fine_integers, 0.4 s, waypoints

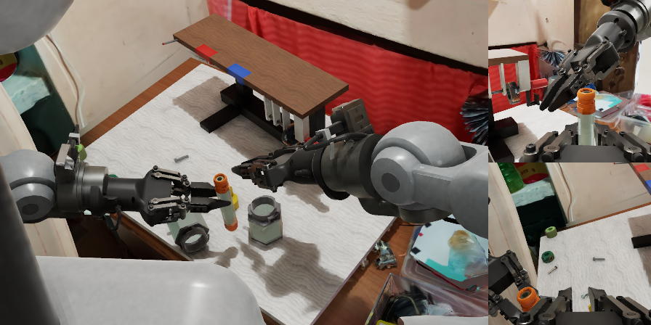R 430 -63 168, 44 76 -47, 76 -60 -26, 22. L 381 -40 152, 15 -97 -21, -99 -15 1, 20. Camera -123 -199 736, 69 16 -70, 12 -99 -12
43020,-6290,16766,-20954,-8280,-10578,2160,38065,-3954,15242,14910,-12692,11976,1995

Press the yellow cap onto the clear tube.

45055,-4657,9184,-23835,-12217,-7421,2261,38062,-3959,15257,14906,-12700,11976,696
